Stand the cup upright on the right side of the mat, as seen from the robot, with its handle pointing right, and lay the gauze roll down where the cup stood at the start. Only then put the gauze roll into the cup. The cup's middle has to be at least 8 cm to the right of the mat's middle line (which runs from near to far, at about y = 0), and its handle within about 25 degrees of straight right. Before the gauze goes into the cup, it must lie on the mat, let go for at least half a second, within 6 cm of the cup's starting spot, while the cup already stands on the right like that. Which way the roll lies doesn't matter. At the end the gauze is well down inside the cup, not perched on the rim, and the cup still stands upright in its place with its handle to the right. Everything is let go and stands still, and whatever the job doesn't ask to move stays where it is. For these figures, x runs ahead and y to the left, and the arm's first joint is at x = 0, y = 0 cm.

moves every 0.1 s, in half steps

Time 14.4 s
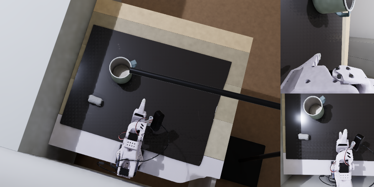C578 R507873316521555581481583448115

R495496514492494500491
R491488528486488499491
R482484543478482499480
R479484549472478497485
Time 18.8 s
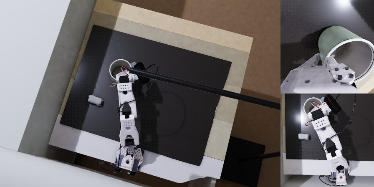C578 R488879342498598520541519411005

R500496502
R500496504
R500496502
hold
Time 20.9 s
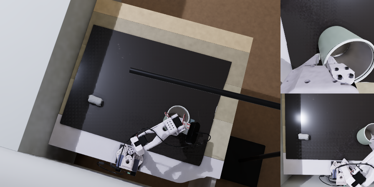C578 R538879294500600500469500405005

R494534498496498508495
R494524492496500506517
R491516486496500506518
R491512488496498506514
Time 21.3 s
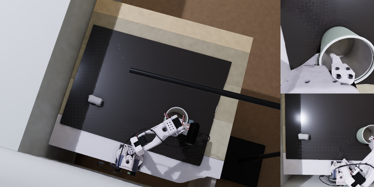C578 R538881293501600501470501405019

R494510494496498506500
R494510496496500506500
R494510496496500506500
R494510496496500506500
R494512496496500508500
R494510496496500506500
R496506498
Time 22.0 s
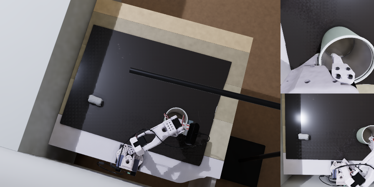C578 R538881293501600501471501404021

R496506496
R498504498
hold
hold
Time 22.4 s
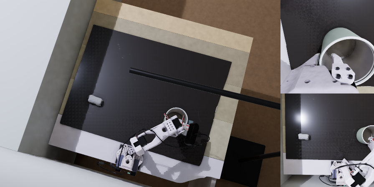C578 R537882293500600500471500404021

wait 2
R500474498502500496500
R502450498505500490500
R500424508509488482510
R497410516511478477510
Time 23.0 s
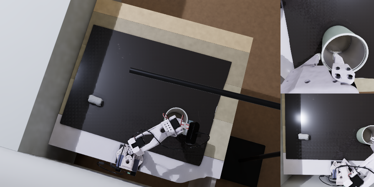C578 R537872293506600503475505403026

R484440545507450482510
R472474570503424488505
R460492576500416492506
R456496574498418494500
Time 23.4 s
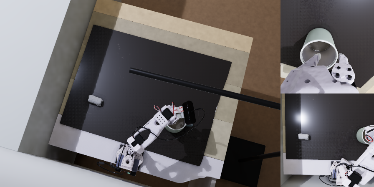C578 R532867305512599511526508404035

R448496571500418492505
R439496567500418492500
R433494564500418492505
R429496560500418492500
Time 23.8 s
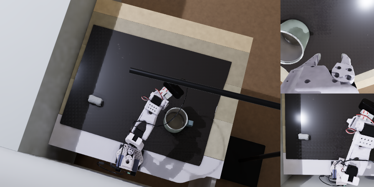C578 R521866319509598517575504434040

R421502552500418492506
R414506546498418492500
R410518541496416494506
R408530535494418494500
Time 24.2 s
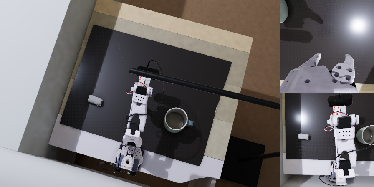C578 R504869327503599517599499487047

R403536527494418494505
R399536519494418494500
R396536509494418494506
R394536503494416494500
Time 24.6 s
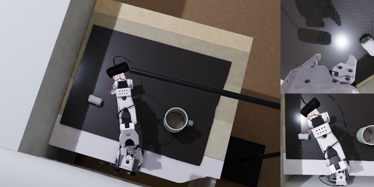C578 R484877331498599512589496545053

R412528497496430494505
R428522494498444496500
R460510496500472498500
R482502499502492500500
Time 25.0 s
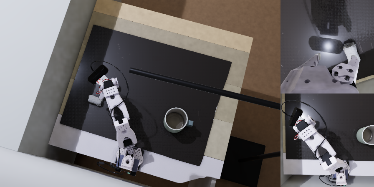C578 R473881330497600508571496570056

R494496502
R496496502
R496496500
R496496500
R496496500
R498498500
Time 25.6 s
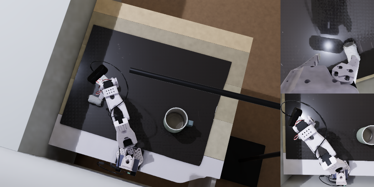C578 R473881330497600509571496571056

hold
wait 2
R472508493498478498500
R447516489498458496500
R437542479492448494500
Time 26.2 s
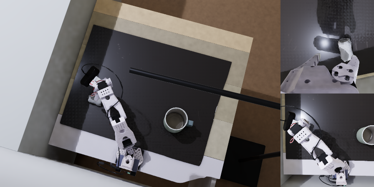C578 R466883329496599509556495583056

R441560475488450491500
R465566484488470491500
R490566495490490493500
R497546486492494494480
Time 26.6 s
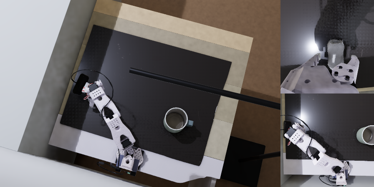C578 R460895326499600502540499592053

R493530472494490496480
R495512478498492498461
R501504490498498498471
R504504496498500498482
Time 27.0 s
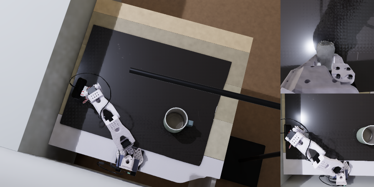C578 R458896324499600502537499593023

R504506498498500498489
R504504498498500498489
R504506498496500498489
R506480494
R509456489
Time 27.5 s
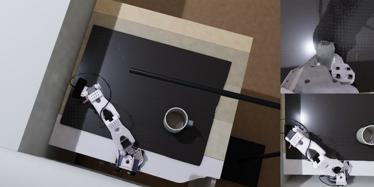C578 R459895323500600500537500593023

R506464494
R500484500
R500496500
R502496500
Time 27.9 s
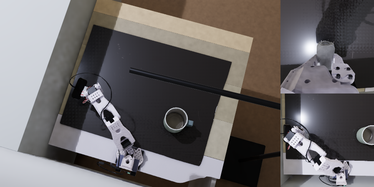C578 R459892322500600500537500593023

R502494500
R502496500
hold
hold
R511480515504518504490
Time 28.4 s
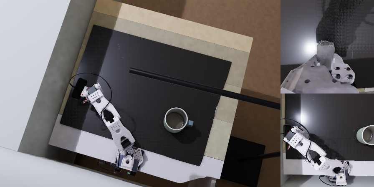C578 R459891322500600500537500593023

R522464531508534506490
R539470554514558509490
R553486563515572511490
R565500563513578511490
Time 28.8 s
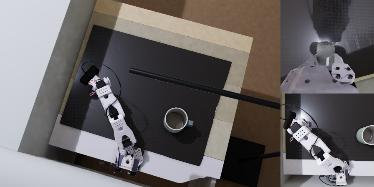C578 R467886332496599509570496571023

R567504561515578511490
R573506560517576511490
R579506556517576513490
R566526543511562509490
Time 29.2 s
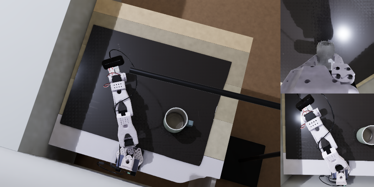C578 R481887343496598521597498526023

R552544529504544506490
R527550513496522502490
R512542503494508500490
R504524502
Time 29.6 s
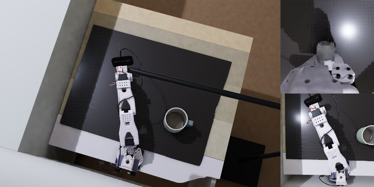C578 R486895345498598520599500513023

R502508504
R502502504
R504504502
R504504502
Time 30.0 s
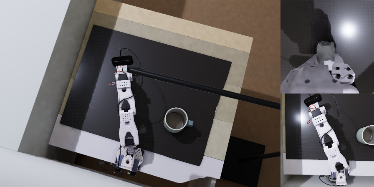C578 R486895346498598521599499513023

hold
hold
hold
hold
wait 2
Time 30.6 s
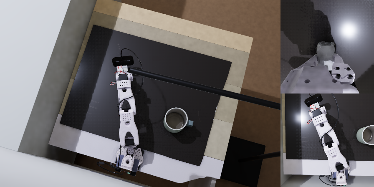C578 R486896346498598520599500512023

R510500499500506500515
R518500501500510500515
R518492501510508501530
R514482501520504501521
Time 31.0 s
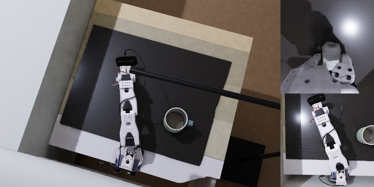C578 R489896346498597524600500507047

R510478491524502501516
R505484486524502501506
R503488476526500501500
R503486474532500500500
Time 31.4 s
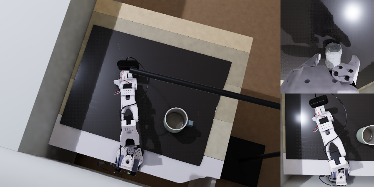C578 R490893343498590543600500505057

R502484470536500500500
R502484466538500500500
R504482462544500502500
R504482460548500502500
